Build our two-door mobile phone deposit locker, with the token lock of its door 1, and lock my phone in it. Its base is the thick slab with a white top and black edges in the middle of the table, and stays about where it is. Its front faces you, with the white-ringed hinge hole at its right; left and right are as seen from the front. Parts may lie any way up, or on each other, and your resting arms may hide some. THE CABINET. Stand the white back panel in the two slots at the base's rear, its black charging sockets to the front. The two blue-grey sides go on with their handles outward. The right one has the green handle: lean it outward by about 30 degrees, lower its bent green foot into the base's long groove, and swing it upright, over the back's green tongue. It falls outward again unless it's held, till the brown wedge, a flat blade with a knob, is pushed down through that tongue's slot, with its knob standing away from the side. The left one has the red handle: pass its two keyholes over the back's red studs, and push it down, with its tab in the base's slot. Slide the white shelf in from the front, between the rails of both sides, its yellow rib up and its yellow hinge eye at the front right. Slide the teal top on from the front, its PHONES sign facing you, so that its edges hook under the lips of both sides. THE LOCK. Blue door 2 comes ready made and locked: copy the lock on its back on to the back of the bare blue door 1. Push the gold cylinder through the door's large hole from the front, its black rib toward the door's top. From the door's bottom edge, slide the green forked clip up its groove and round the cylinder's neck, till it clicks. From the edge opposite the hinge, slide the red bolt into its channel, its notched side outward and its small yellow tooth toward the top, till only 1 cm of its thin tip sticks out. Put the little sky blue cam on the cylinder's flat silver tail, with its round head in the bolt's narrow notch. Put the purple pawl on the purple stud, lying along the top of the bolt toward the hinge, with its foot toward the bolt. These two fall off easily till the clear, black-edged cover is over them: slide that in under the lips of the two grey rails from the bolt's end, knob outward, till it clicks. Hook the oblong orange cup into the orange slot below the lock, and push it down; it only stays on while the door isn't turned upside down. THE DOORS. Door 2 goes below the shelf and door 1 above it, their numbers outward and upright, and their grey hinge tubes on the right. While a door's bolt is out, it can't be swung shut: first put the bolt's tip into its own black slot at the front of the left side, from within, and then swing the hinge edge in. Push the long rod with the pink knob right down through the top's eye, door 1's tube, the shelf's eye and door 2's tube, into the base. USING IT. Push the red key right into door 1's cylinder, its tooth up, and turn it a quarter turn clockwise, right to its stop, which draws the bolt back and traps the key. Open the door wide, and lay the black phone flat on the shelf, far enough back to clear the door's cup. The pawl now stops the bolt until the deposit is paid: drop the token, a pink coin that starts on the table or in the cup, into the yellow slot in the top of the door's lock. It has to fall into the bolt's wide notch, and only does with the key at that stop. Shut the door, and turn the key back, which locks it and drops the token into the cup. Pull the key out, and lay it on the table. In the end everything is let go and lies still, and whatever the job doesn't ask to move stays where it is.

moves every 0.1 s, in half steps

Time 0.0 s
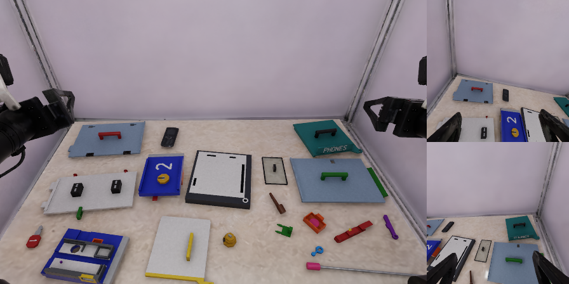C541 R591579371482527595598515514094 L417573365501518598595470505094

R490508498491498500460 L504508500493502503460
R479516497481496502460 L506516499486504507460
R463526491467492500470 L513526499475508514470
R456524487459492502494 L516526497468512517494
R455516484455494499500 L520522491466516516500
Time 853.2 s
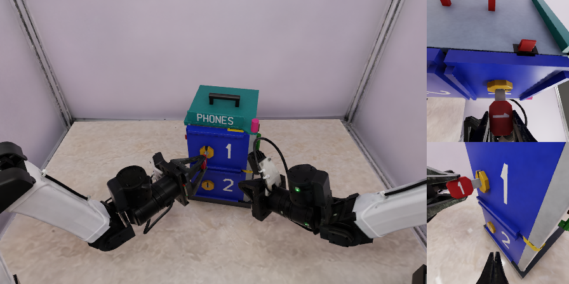C541 R516630360433530568572503570000 L493618367571497571489401506027

L499504503506498522490
L500504504508498521490
L500504504508498521490
L501504497508498521490
L501504493507500519490
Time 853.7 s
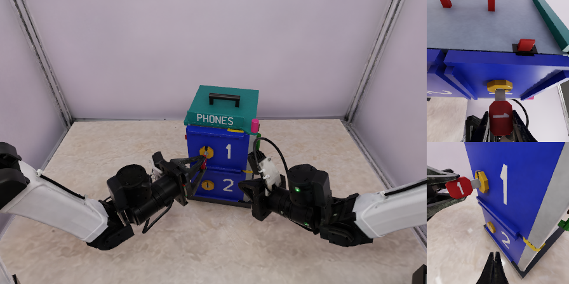C541 R516630360433530568572503570000 L493618367571499571492400506027

L502504490506500517490
L501504488506500513490
L499504485506498513490
L497504484506498513490
L498504486506498513490
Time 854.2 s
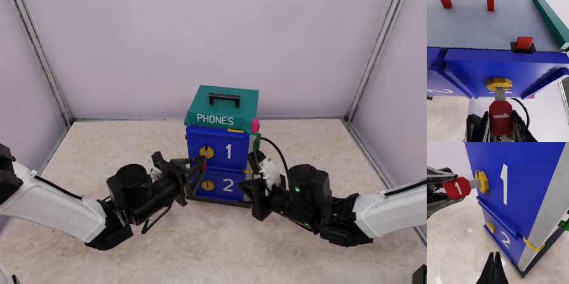C541 R516630360433530568572503570000 L493618366570500571494400506028

L497506488506500513490
L498506492507500510490
L498506492507500510490
L498506492507500510490
L497506493507498510490
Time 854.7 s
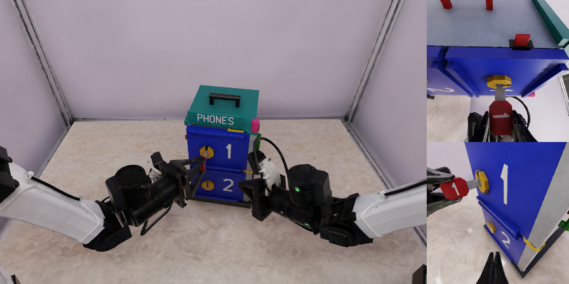C541 R516630360433530568572503570000 L493618366571500571496400504027

L497504495503500507490
L499506498
L500506500
L501508502
L501508502
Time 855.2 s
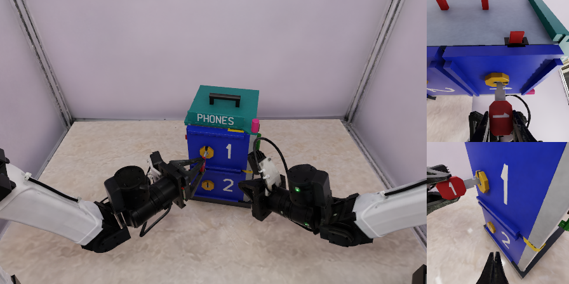C541 R516630360433530568572503570000 L493617365570500571498400502028

L501508502
L501508502
L500508500
L500508500
L500508500
L498504492
L497502484500500500490
L495502469
L492498460
R517492483 L489490452501498502490
R533486467 L486482447504498505490
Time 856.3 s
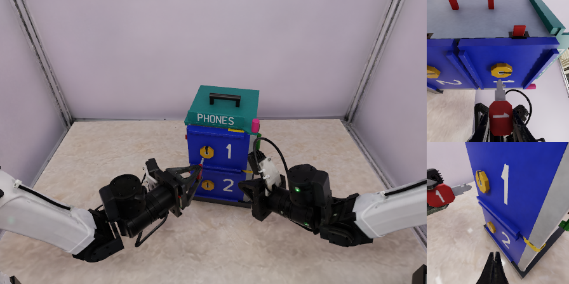C541 R517629360432530568571503570000 L491618359569502572500400503028

R558476459500502496540 L472482469504490518490
R580474458498504492540 L461488492505484531490
R588482494493508481540 L458500509503482539490
R589498525489510472540 L459514512502482543490
R586516548484512461540 L464524513501484544490
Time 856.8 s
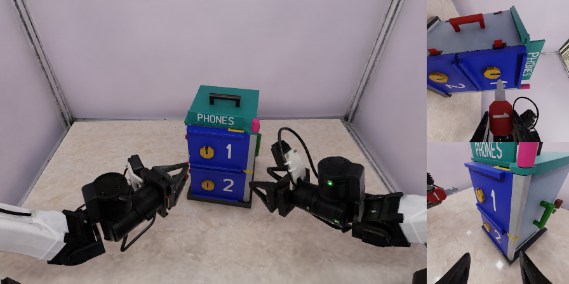C541 R529620358435530570574501567069 L483614357562508578513401500027

R584508547482510462532 L468524513501486544490
R579488532483504468514 L468518513500488542490
R584480520482502471507 L467512515501488539490
R563490508485498478500 L478502515502492528490
R565494496482498480500 L479502516502490528490
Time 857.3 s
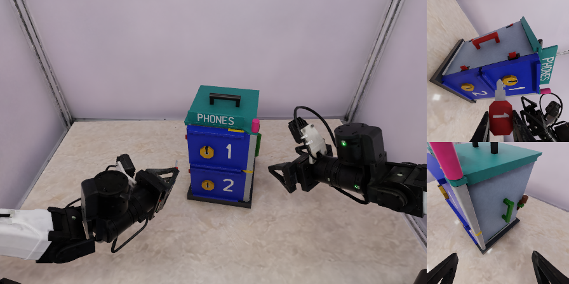C541 R543614367446543572578494562092 L476619358552522582535406503028

R568496486480498481500 L476504516503492530490
R584482485477500480500 L473502517502490532490
R567478488485500487500 L479492516503492525490
R563480475483498488500 L479494516503492525490
R564490461479498488500 L479500516502492528490
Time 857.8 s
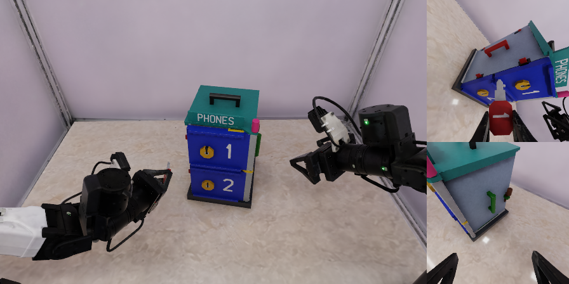C541 R555610367451553570579493561092 L470621359544530585550414504028

R579482456476500487500 L474506519502490532490
R563480466482500491500 L482500517502492523490
R559482452483498492500 L480502518501492526490
R556490441479498492500 L476506520501492530490
R557490438477498493500 L476506520502492532490
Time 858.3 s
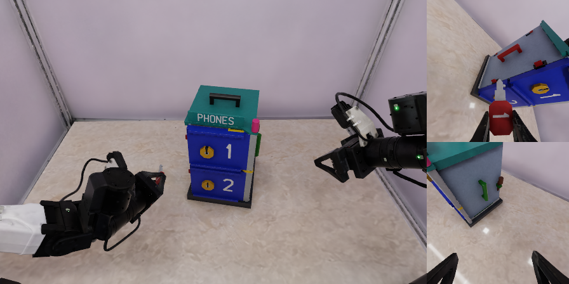C541 R567604362456560566581494559092 L465625360534537587564424507027

R556480441480500496500 L471516523501490539490
R544486439481498498500 L467526524499490545490
R527502450484496499500 L463540530498488552490
R513508461487496500500 L462550533495488555490
R501510473491496500500 L464556532494488558490
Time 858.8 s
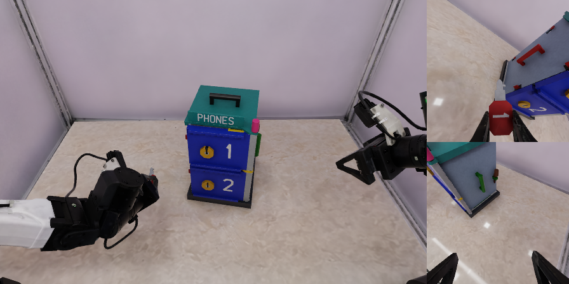C541 R574601356458565564582497558092 L458632363518545587582444512028

R499506483491496500500 L464556532494490558490
R500504487494498501500 L465558534494490558490
R501502488 L465560534493492556490
R498500492 L465566534491492557490
R499498494 L465570534491492555490
